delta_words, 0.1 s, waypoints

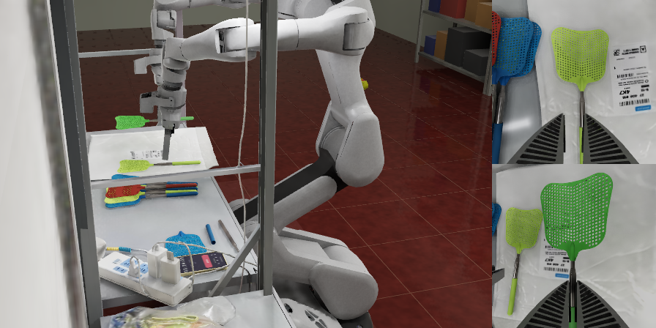R -300 704 2033, -4 97 -25, -21 24 95, 7. L -261 762 1842, -15 98 13, -6 -14 99, 25. Base. Camera 822, 0 40 92, 100 0 0

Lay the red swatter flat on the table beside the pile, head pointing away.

R near 1 tipaway 0 close 7 L up 5 near 50 ccw 1 open 1 B500500500
